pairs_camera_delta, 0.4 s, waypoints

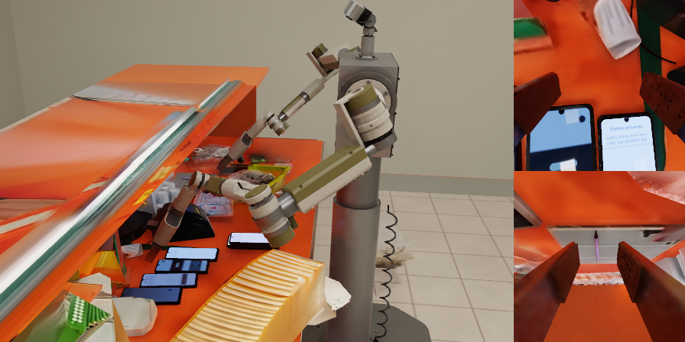R -150 -21 2408, -66 67 34, -12 34 -93, 39. L -325 247 1786, -49 74 45, 9 -47 88, 84. Camera 884, 0 -94 -34

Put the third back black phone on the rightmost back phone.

R: position x=+0 y=+0 z=+0 grip=-1 | L: position x=+8 y=+12 z=+5 rotation rx=+0.1 ry=+0.3 rz=-0.1
